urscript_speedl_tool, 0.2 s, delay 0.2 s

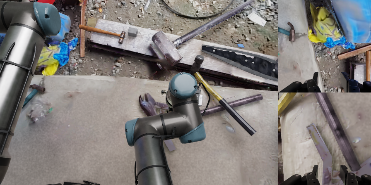R 96 835 161, 0 100 0, -18 0 -98, 48. L -394 664 400, 0 100 -1, 27 1 96, 48. Camera 911, -5 97 25, 100 6 0

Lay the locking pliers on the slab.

speedl(in_tool([-0.001, 0.000, 0.069, 0.00, 0.00, 0.00]), a=5) # right
rq_move(114) # right
speedl(in_tool([0.000, 0.000, 0.000, 0.00, 0.00, 0.00]), a=5) # left
rq_move(115) # left
